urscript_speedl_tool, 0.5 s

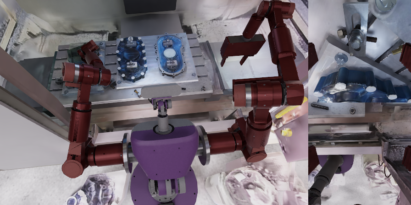R 383 710 585, 0 100 -1, 100 0 8, 92. L -358 992 698, 15 98 15, -67 -2 75, 92. Camera 1099, -2 89 45, 100 2 0

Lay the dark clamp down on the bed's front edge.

speedl(in_tool([0.000, 0.000, 0.000, 0.00, 0.00, 0.00]), a=5) # right
rq_move(0) # right
speedl(in_tool([-0.003, 0.000, 0.008, 0.00, -0.01, -0.04]), a=5) # left
rq_move(0) # left
